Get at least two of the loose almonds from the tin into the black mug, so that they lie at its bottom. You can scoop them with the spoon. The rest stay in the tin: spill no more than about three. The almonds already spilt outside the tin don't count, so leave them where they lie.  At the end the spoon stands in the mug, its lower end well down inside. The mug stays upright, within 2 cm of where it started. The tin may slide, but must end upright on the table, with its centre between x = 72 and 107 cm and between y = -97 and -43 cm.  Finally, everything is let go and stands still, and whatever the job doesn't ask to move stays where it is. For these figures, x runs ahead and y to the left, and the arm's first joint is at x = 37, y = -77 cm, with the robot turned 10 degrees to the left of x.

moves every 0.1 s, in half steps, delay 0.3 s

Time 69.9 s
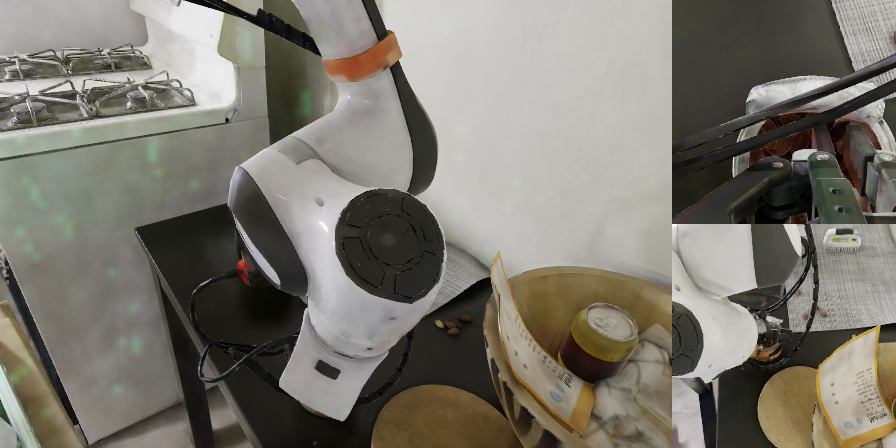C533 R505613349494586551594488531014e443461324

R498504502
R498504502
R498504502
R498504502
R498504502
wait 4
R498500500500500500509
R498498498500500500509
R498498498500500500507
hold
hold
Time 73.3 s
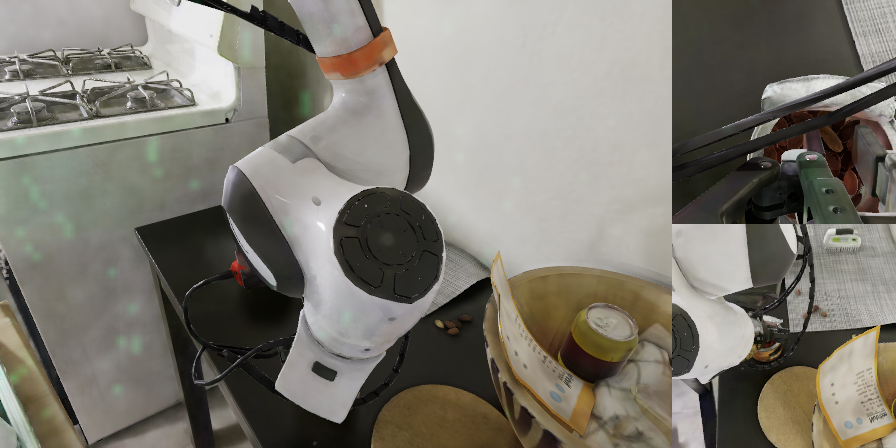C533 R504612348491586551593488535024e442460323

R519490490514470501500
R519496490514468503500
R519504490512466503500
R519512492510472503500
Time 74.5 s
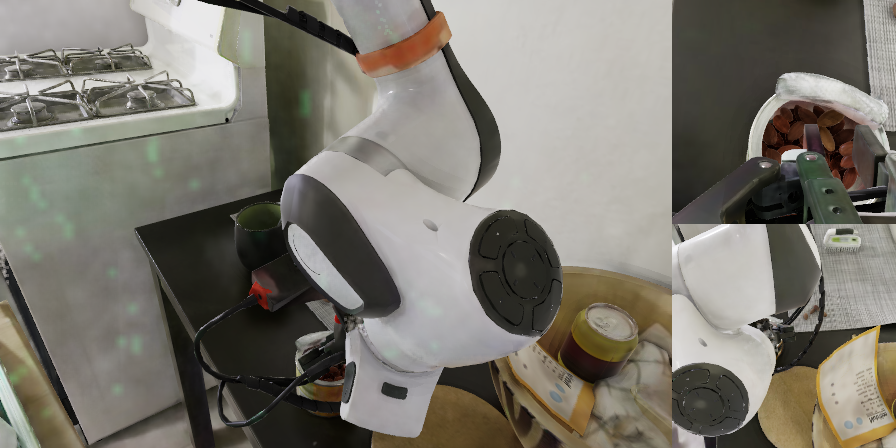C533 R505606346474579555581486557024e446462322

R514516497
R512516497
R512514497
R508512499
R506508503
R506506505
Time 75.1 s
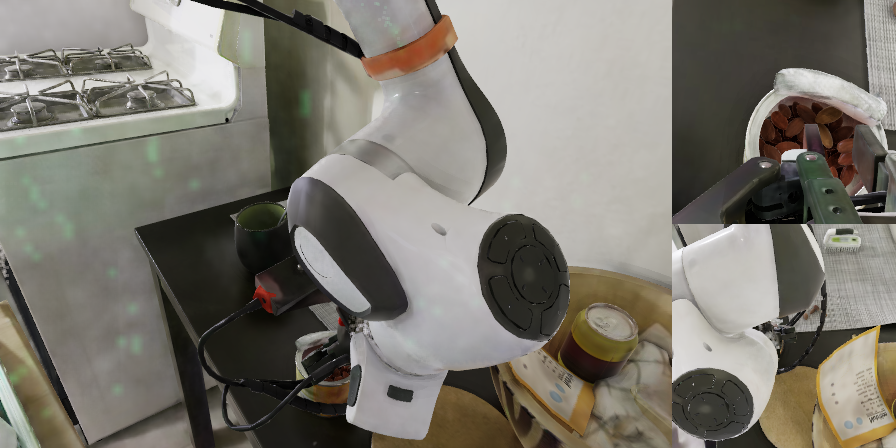C533 R505607346473579555580486559024e447463322

R504504504
R504504504
R504504504
R504504504
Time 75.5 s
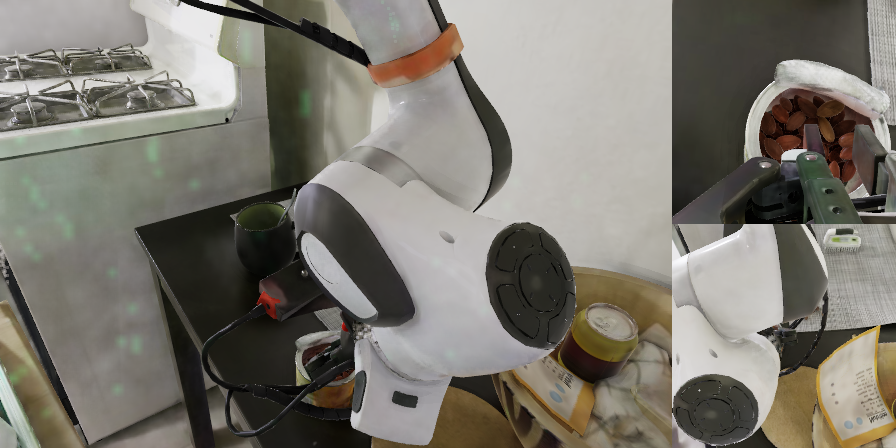C533 R506608346473579555579486559024e449463322

R504504504
R504504504
R504502504
hold
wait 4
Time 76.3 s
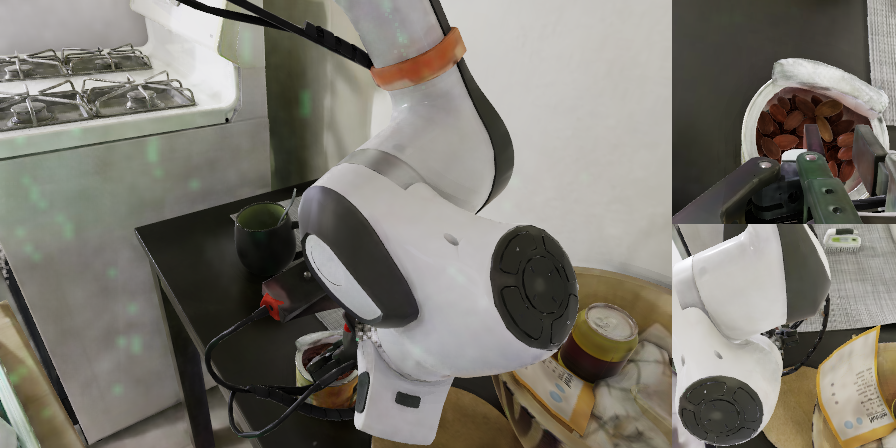C533 R506608346472579555579486560024e449464323

R500502504502502500490
R497506506502502500490
R497512508502502500492
R495516512
R495518512
R497518512
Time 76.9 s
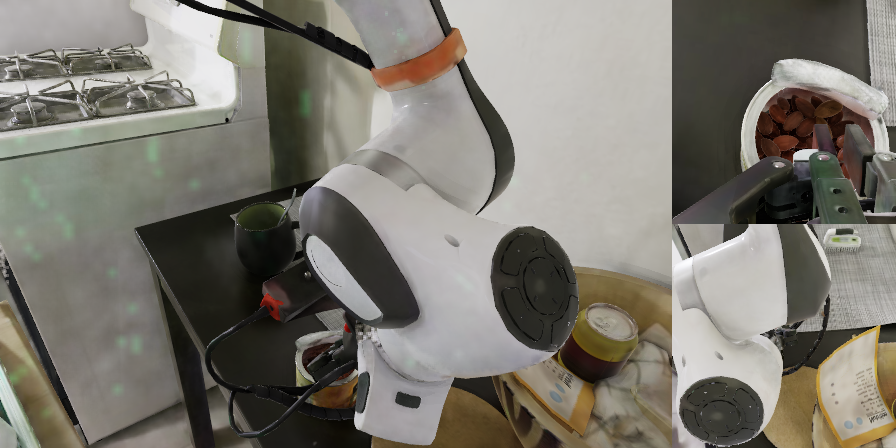C533 R506609346472579555579486560013e450464323

R497516510
R499516510
R501514508
R501514506
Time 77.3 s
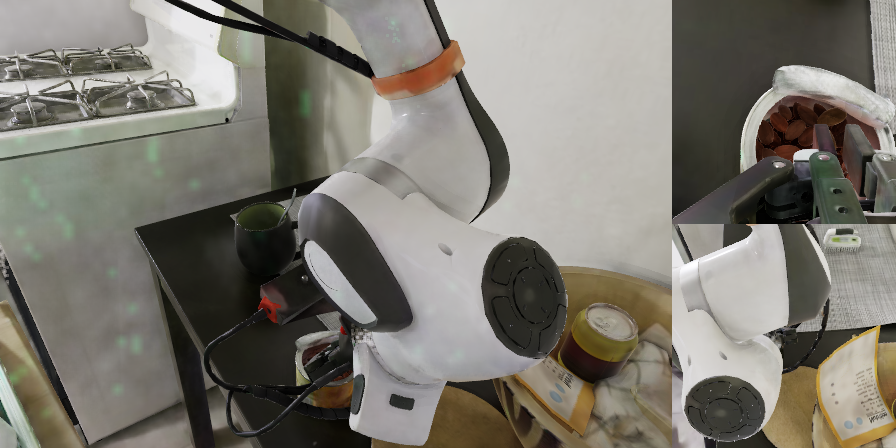C533 R505610348471578556579486560013e451465324

R504514504
R504512502
R506510503
R506510501496502496500
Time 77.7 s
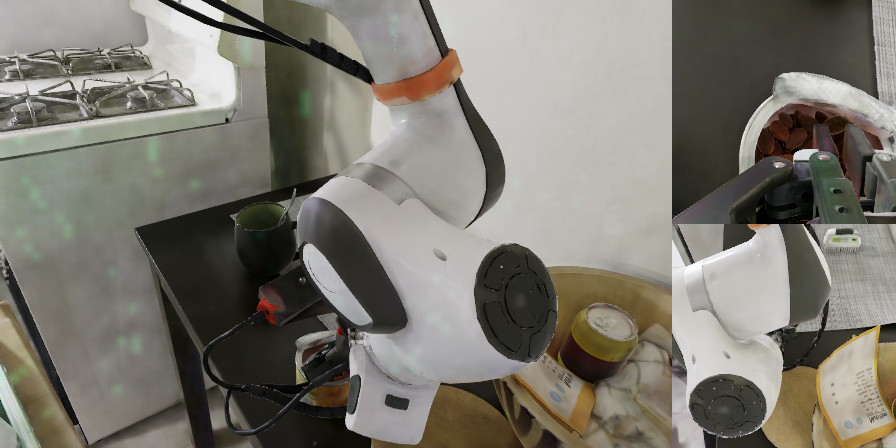C533 R504612349471577556579486560013e451466324

R506508501496502496500
R506508501496502496500
R506508501496502496500
R508508501496502496500
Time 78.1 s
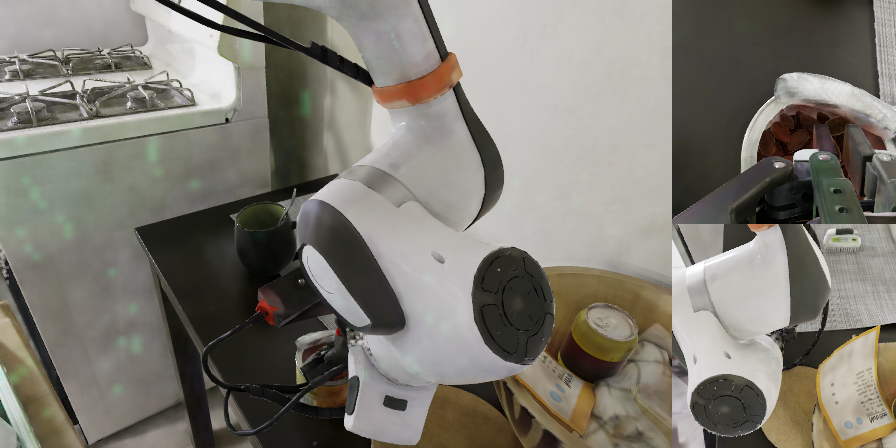C533 R504612349471577556579486560013e452466325

R508508501496502496500
R506508501
R506508499
R506506499
R506506499
R506506499
R506506499
R506506499
R504506500
R500504500
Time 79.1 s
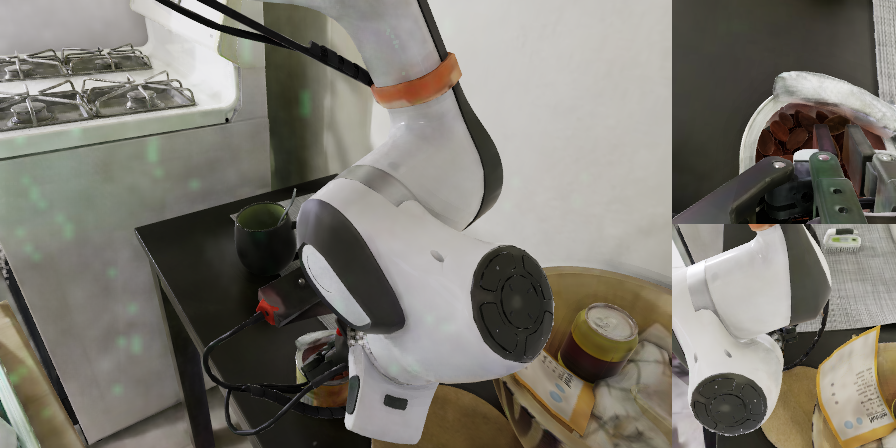C533 R504612349471578556579486560013e452466325

hold
hold
hold
hold
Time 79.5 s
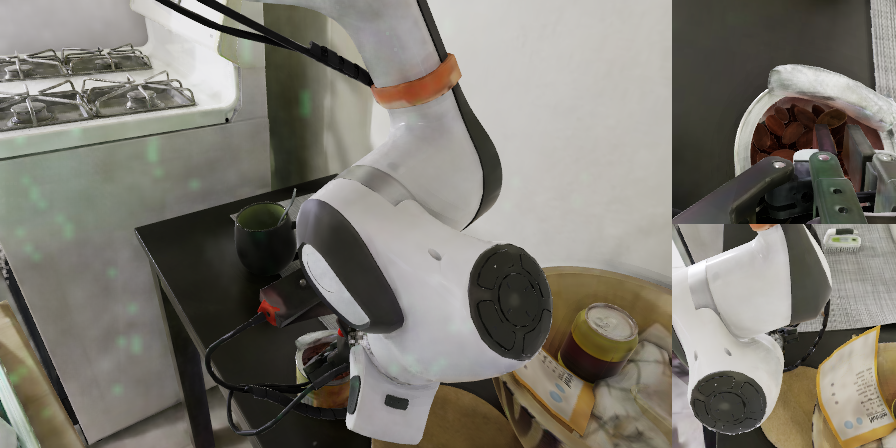C533 R505613349472578556579486559013e452466325

hold
hold
R496502500
R496500498
R496500498
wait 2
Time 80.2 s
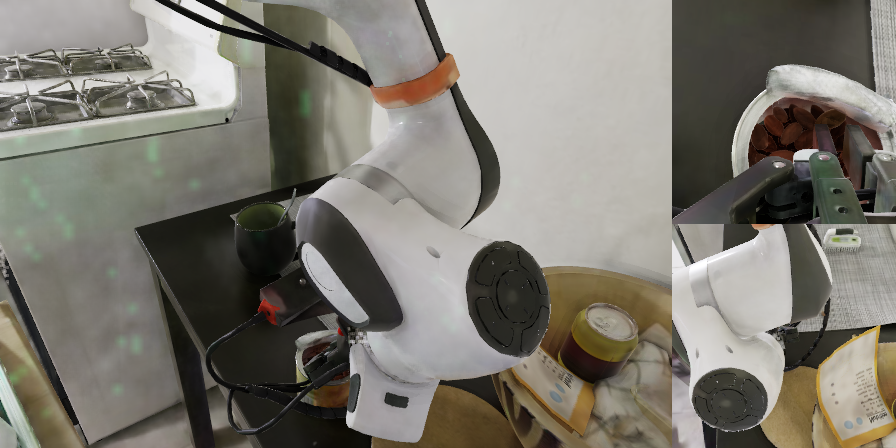C533 R505613350473579555579486559013e452466325

R496500500
R496500500
R498502502
R498504504
R498504504
R498504504
R498504504
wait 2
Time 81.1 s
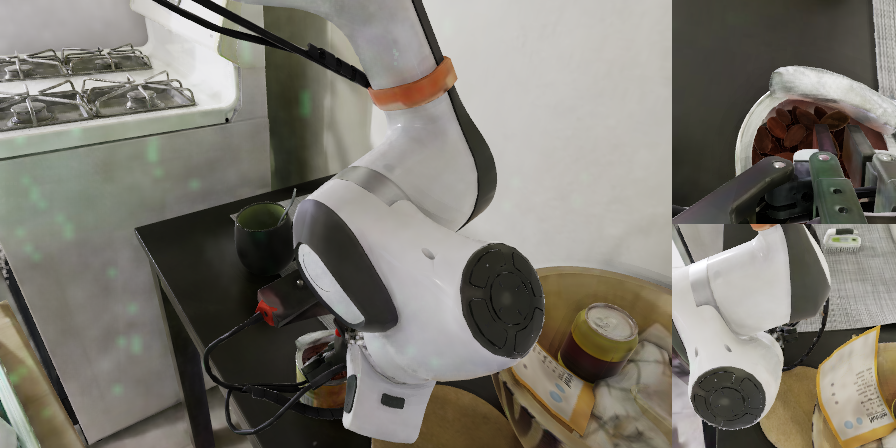C533 R504614350473579555579486559013e452466325

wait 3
R500498500500502500500
R500498500502502502500
R500498500502504502500
R500498500504504502500
R500498500504506502500
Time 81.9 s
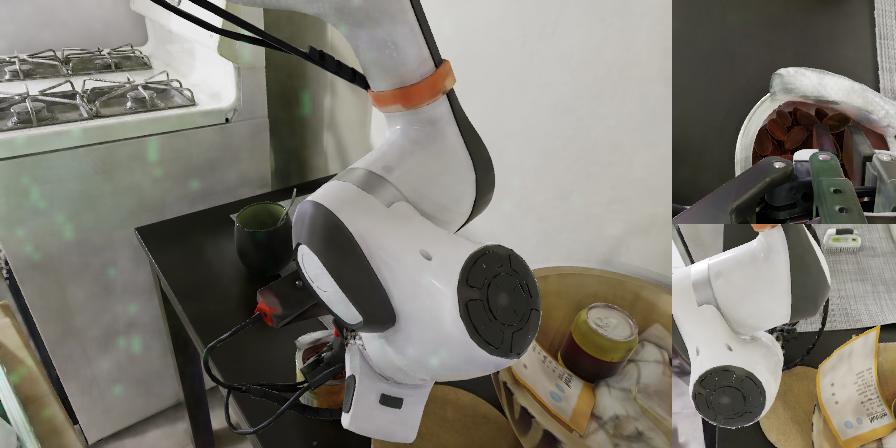C533 R504614350473579555580486559013e452466326

R500496500504506504500
R500496498504504504500
R500494498506504505500
R500494498506504505500
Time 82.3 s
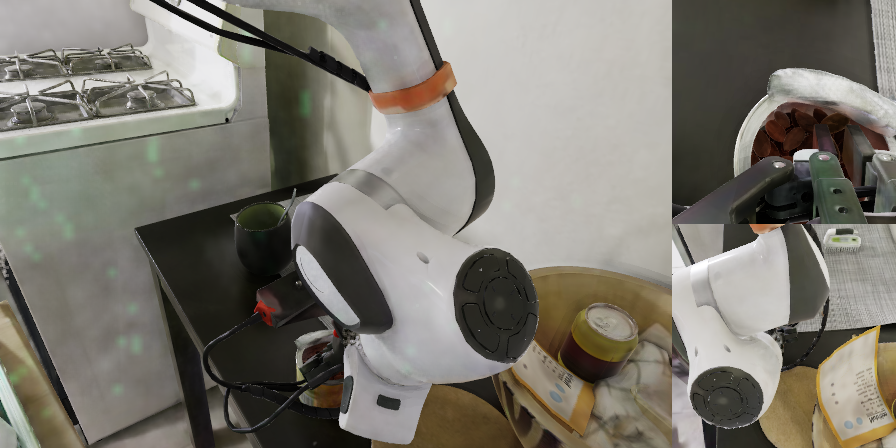C533 R504614351474578556581486557013e452466326

R500494500506504505500
R498494500504502504500
R498494502504502504500
R498494502
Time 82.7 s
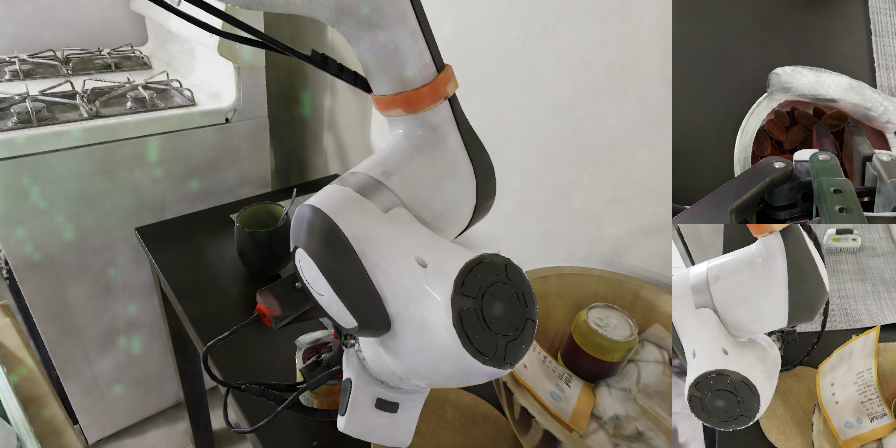C533 R505615350474578557581486556013e452467326

R498494502
R498494502
R498494502
R498494502
R498494502
R500494502
R502496502
R504498502
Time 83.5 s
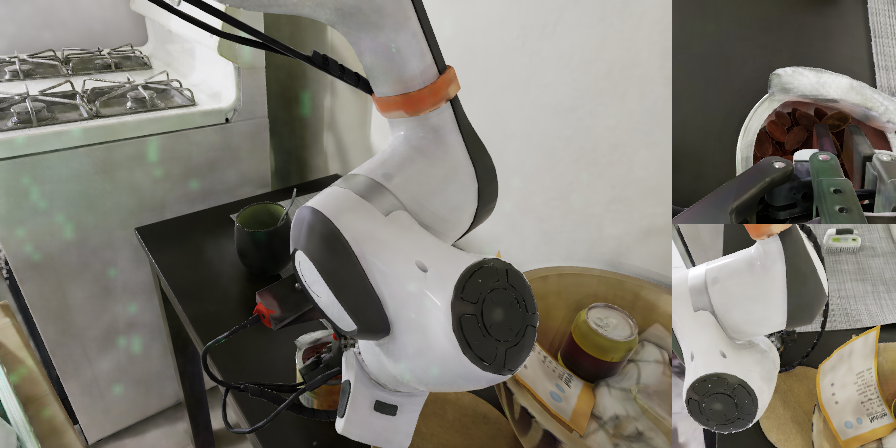C533 R504614350474577558582486556013e452467325

R504498502
R504498502
R504498502
R506498503
R506498503
R506498503
R504500502
hold
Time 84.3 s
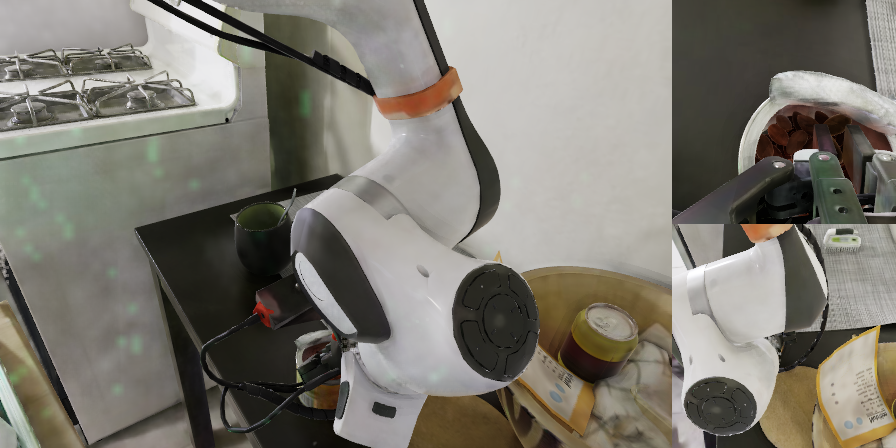C533 R504614350474577559582486555013e453467325

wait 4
R500502502
R500504502
R498506502
R498506504
R498506504
R498506504
R500506502
R500506502
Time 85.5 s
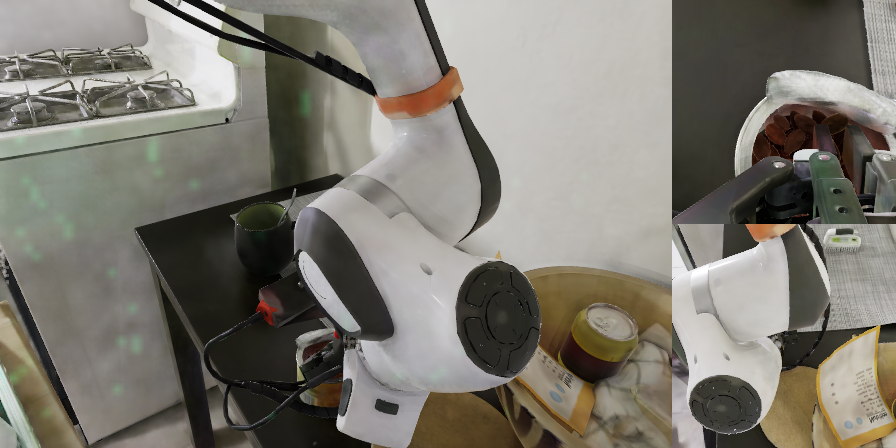C533 R504614351473577558582487555013e453467325

R502506502
R502506502
R502508502
R502506500
R502506500
R502504500
R502504498
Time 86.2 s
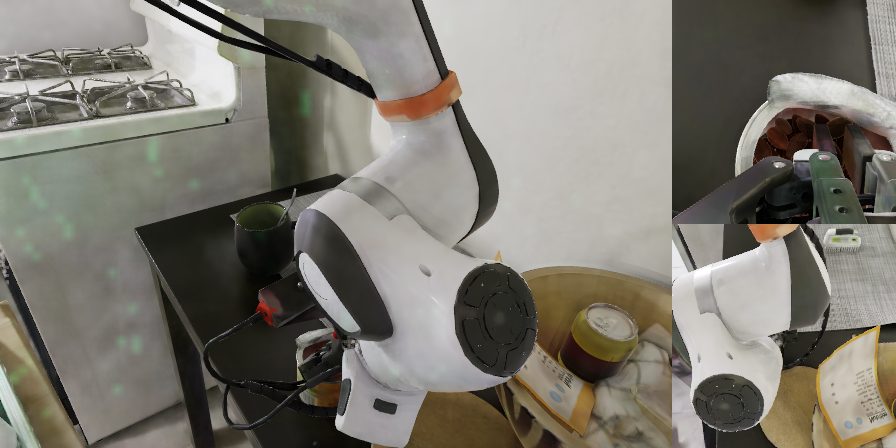C533 R504615352473576558582487555013e453467326

R502504498
R502504498
R502504498
R502504498
R502504498
R502504498
R500504498
R500504498
R500504498
R500506498
R500506498
R500506498
R500508498
R500508498
R500508498
R500508498
R500508498
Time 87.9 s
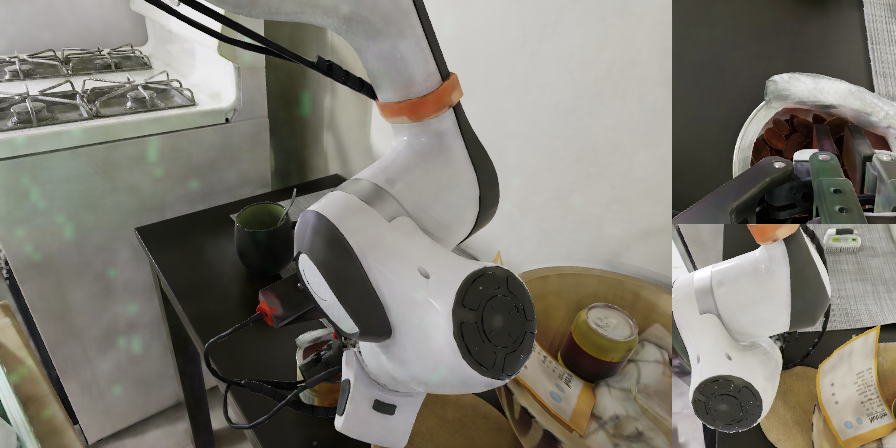C533 R504615352473576559583487555013e454468326

R500506498
R500506498
R500506498
R500506498
R500506498
R500506498
R500506498
R500506498
R500506498
R500506498498500498487
R500506498498500498487
R498506498498500500490
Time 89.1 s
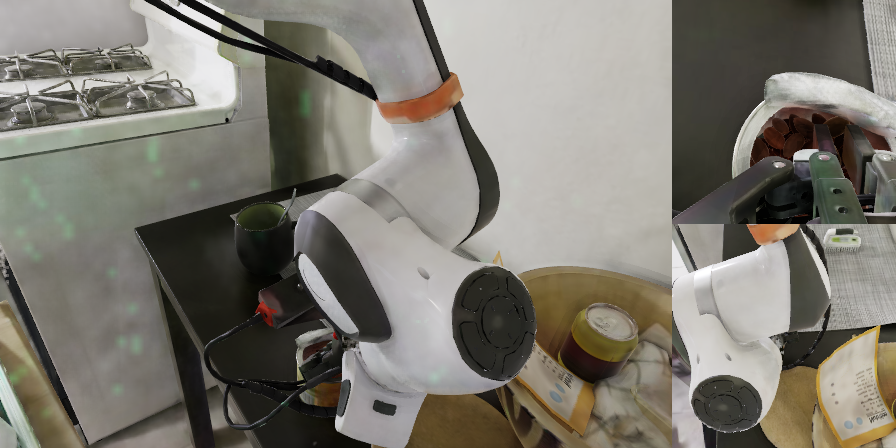C533 R504615352473576559582486555013e454468326

R498506498498500500494
R498506498498500500494
R498506498498500500494
R498506498
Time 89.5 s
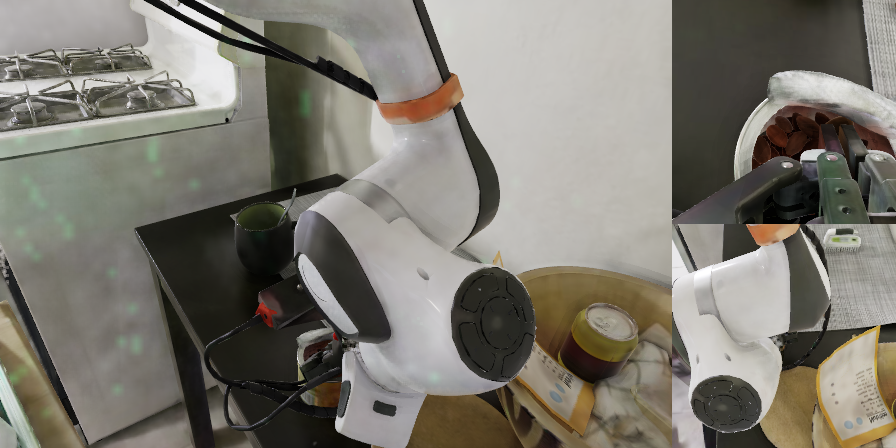C533 R504615352473576559582486555007e454468326

R498506498
R498506498
R498506498
R498506498
R498506498
R498506498
R498506498
R498506498
R498506498
R498506498
R498506498
R498506498
R498506498
R498506498
R498506498
R498506498
R498506498
R498504498
R498502498
R500500498
R500498498
R500496496
R501494494
R503492492
R503488490
R505486486
R508480483
R510474477
R513464471
R514454467
R510440467
R505428468
R496408485496496500494
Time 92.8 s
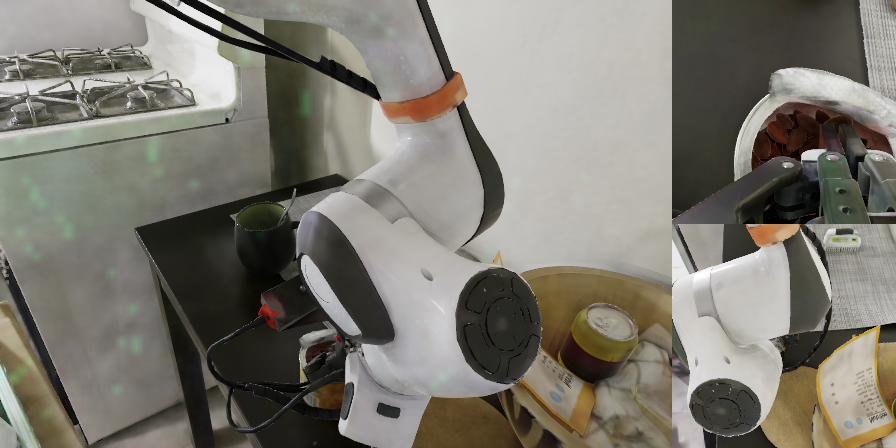C533 R506615350475577559582485555006e453467325

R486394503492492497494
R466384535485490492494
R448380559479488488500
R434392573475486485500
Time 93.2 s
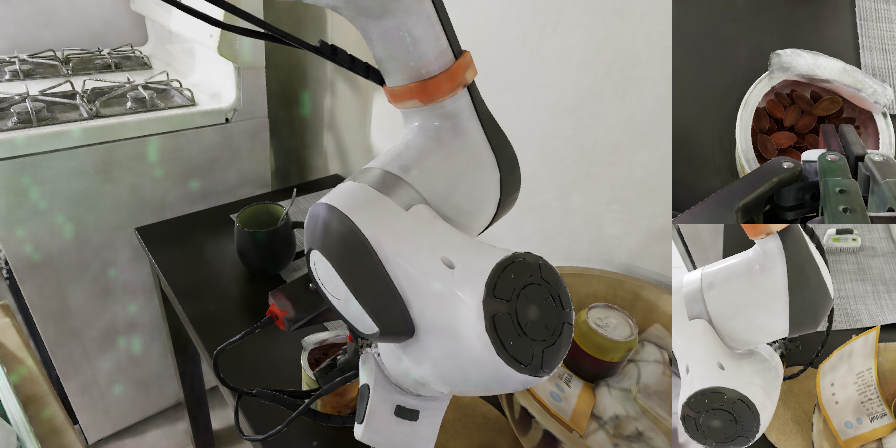C533 R509609346475579556581485557000e449464323

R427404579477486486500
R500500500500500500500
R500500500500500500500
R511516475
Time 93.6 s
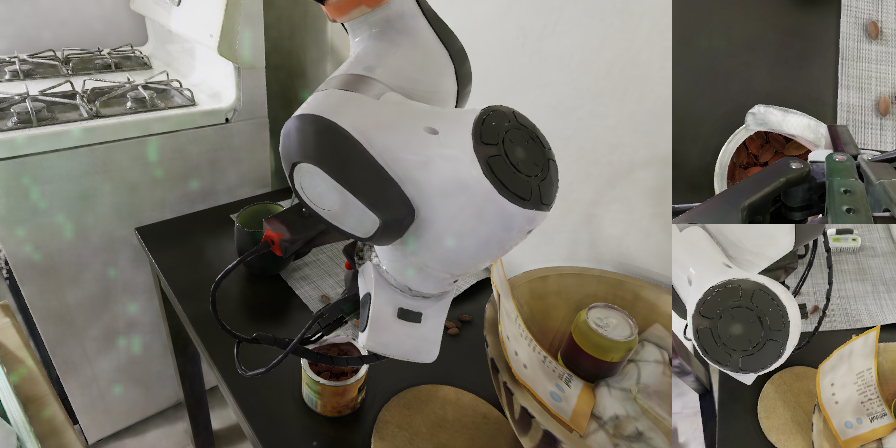C533 R505596357476586545575487564000e439458320

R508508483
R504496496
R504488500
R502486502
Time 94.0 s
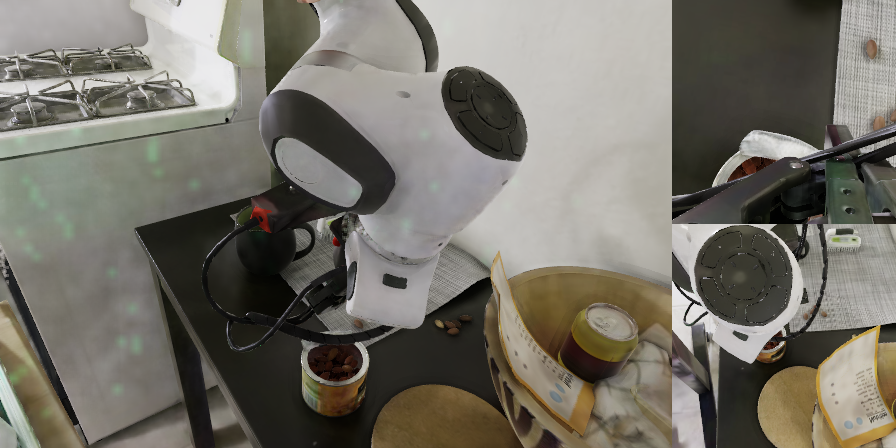C533 R505598357476586545576488564000e436457320

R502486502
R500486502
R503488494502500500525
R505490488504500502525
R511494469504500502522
